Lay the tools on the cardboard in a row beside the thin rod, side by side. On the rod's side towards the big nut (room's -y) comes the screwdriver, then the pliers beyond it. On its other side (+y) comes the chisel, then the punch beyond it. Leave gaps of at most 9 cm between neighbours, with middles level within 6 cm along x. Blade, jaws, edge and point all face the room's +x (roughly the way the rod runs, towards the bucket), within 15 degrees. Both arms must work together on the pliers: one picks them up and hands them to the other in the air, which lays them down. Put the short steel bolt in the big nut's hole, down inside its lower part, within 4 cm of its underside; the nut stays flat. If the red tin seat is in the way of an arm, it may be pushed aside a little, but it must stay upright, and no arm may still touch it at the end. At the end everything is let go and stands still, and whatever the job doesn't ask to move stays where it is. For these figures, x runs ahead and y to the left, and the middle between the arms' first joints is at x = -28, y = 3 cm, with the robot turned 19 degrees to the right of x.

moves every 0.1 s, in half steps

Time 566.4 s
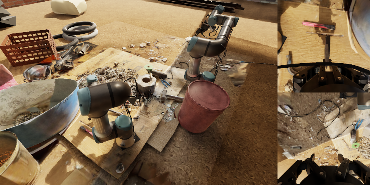C542 R655653638474588540417501445088 L412741460497600495408499539017

L354512331497334497490
L371512326497342497490
L389512327497352497490
L406512331497362497490
L422512340497374497490
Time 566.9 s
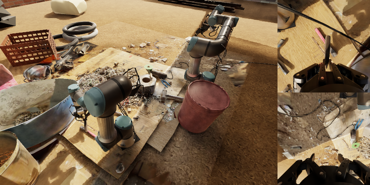C542 R655653638474588540417501445088 L393743435503600493408500460017

L438510352497386497490
L453510368497402497490
L464508387497416497490
L476506410497434497490
L484504435497452497490
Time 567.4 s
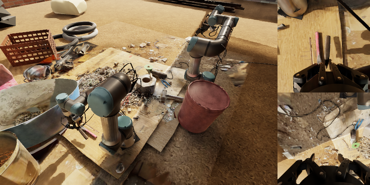C542 R655653638474588540417501445088 L386744416508600494439500421017

L491504458499470498490
L494502476499484498490
L497500488499492498490
L500500496
hold
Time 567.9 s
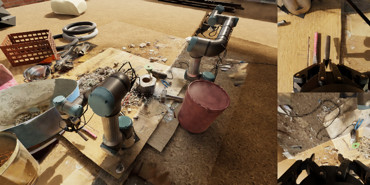C542 R655653638474588540417501445088 L385745412509599494447500415017

hold
hold
hold
hold
L499512503
L498524505
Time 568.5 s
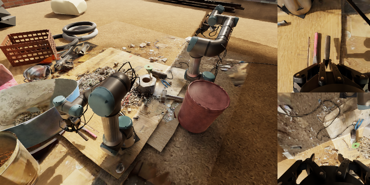C542 R655653638474588540417501445088 L385745412509599494447500415017

L496534506
L496544506
L496546506
L496548506
L498542505
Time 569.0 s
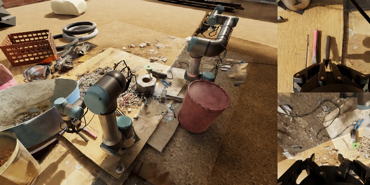C542 R655653638474588540417501445088 L384751413509599494447500415017

L499536503
L499532503
L500526500
L502522499
L502514499500500500514
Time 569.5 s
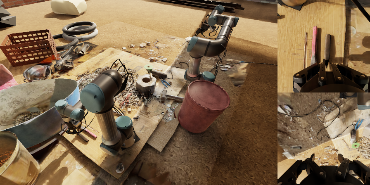C542 R655653638474588540417501445088 L384755413509599494447500415017

L502508499500500500510
L502504499500500500510
L502504499500500500510
L502490499
L502478499
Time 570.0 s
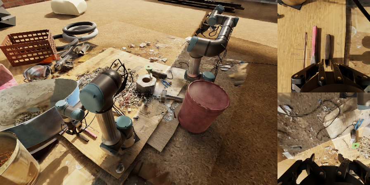C542 R655653638474588540417501445088 L384756413509599494447500415027

L502466499
L500464500
L498464501501484502490
L498466501501466502490
L498466501501452502490
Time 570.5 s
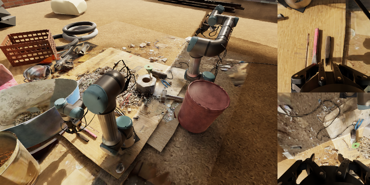C542 R655653638474588540417501445088 L384751413510599495452500412022

L498466501500440500490
L498472501500452500500
L498480501500466500500
L498488501500480500500
L498492501501490502500
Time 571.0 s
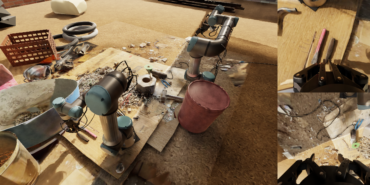C542 R655653638474588540417501445088 L384748413511599497472500404017

L497494499
L497496499
hold
hold
hold
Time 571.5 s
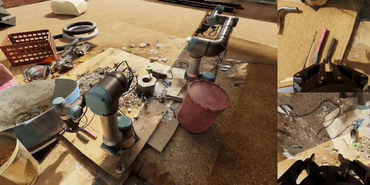C542 R655653638474588540417501445088 L384747413510599497474500404017

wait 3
L503500501
L503500507499498498500
L504500516497496499500
L508500525498492501500
L511498537498488501500
L514498548497484503500
L518498558497480503500
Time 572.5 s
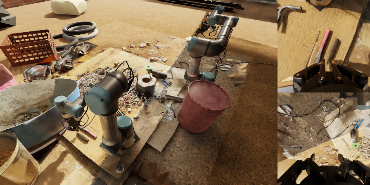C542 R655653638474588540417501445088 L385747417510599497478499402017

L524498568497478503500
L527498575495474504500
L535498583495472504500
L540498590495468504500
L546498594496466506500
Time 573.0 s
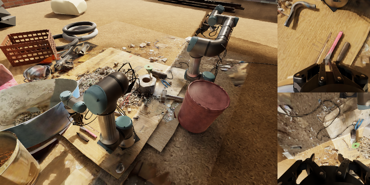C542 R655653638474588540417501445088 L390747428508600496491497400017

L552498598496464506500
L557498600496462506500
L564498601496460506500
L571498603497458508500
L577498602499458507500
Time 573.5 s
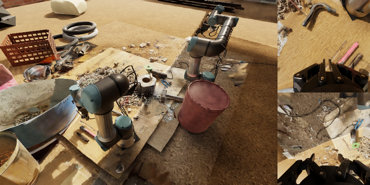C542 R655653638474588540417501445088 L398747443506600495511494401017

L583498600499456507500
L588498597499456507500
L593500593499454507500
L595500588500454506500
L600500584500454506500
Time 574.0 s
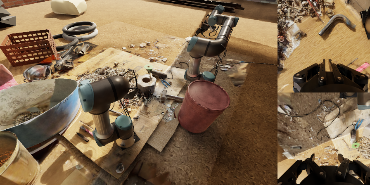C542 R655653638474588540417501445088 L411747458503600496534495406017

L601500577500454506500
L604500572502456506500
L603500565502456506500
L603500561502456504500
L603502555502458504500
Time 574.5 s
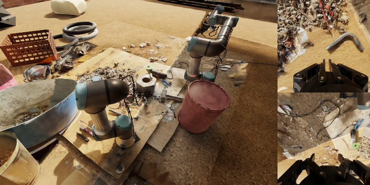C542 R655653638474588540417501445088 L427747468502600497555496416017

L600502547502458504500
L598502542503460503500
L594502534503462503500
L590502529503464503500
L584502525503466501500
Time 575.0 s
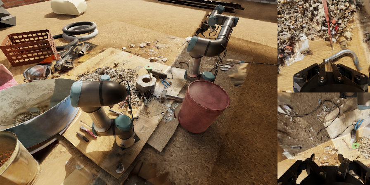C542 R655653638474588540417501445088 L441747474500600498571498429017

L578502521503470501500
L570502518503472501500
L564502514503476501500
L554500510503478501500
L546500507502482499500
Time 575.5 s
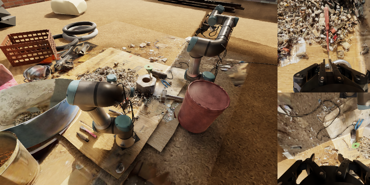C542 R655653638474588540417501445088 L451747477500600500580500440017

L535500507500486500500
L526500504500490500500
L517500504500494500500
L512500502
L506500500
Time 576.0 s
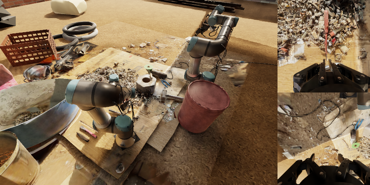C542 R655653638474588540417501445088 L455747478500600500583500444017

hold
hold
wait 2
L502508504
L503516507
L503516507
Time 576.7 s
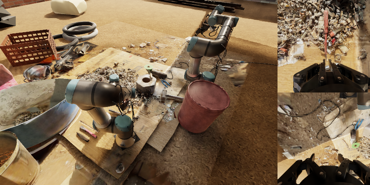C542 R655653638474588540417501445088 L456748478500600500583500444017

L503522507
L503524507
L502524506
L502524506
L502524506
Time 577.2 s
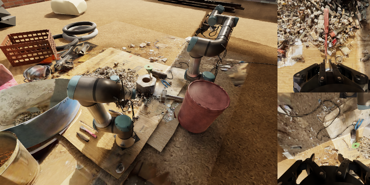C542 R655653638474588540417501445088 L456751479500600500583500444017

L502522504500498500500
L502520504
L502518504
L501516502
L501516502
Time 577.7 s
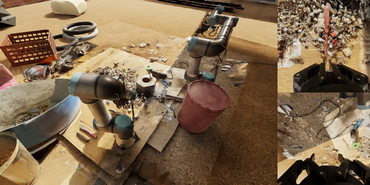C542 R655653638474588540417501445088 L456754479500600500583500445017

L501514502
L500514500
L500512500
L500510500
L500510500
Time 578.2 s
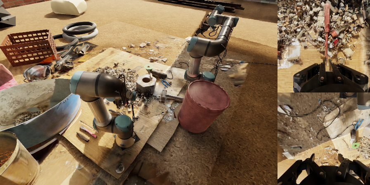C542 R655653638474588540417501445088 L456756479500600500583500445017

L500510500
L500510500
L500510500
L500510500
L501510502
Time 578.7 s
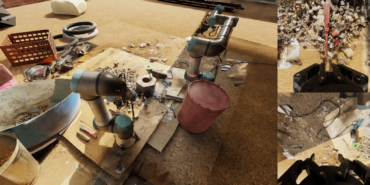C542 R655653638474588540417501445088 L456757479500600500583500445017

L499510503
L499508503
L498508501
L498506501
L500504500
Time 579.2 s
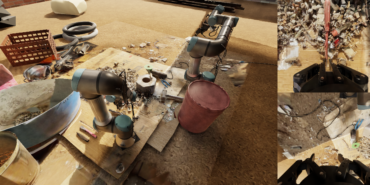C542 R655653638474588540417501445088 L457758479500600500583500445017

hold
hold
hold
L500500500500500500483
L500500500500500500483
